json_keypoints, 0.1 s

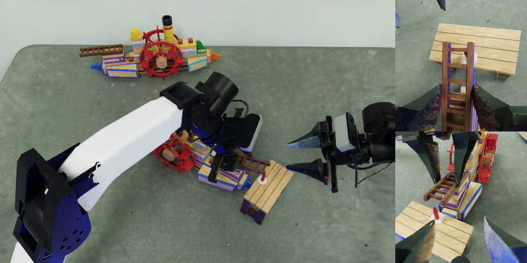R 348 -210 145, 16 86 -48, 98 -19 -1, 49. L 347 -111 125, -5 -58 -81, -89 39 -23, 32. Camera 5 -8 708, 58 0 -81, 1 -100 0
{"right": {"points": [327.9, -313.1, 203.5, 313.6, -203.3, 145.6, 381.7, -216.6, 145.3]}, "left": {"points": [353.2, -41.4, 222.5, 324.2, -101.3, 119.3, 370.4, -121.5, 131.1]}}

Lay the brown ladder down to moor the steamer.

{"right": {"points": [327.9, -312.9, 203.2, 313.0, -203.1, 145.4, 382.2, -216.5, 145.0]}, "left": {"points": [347.4, -47.8, 222.8, 332.7, -113.3, 122.8, 350.4, -121.3, 127.4]}}
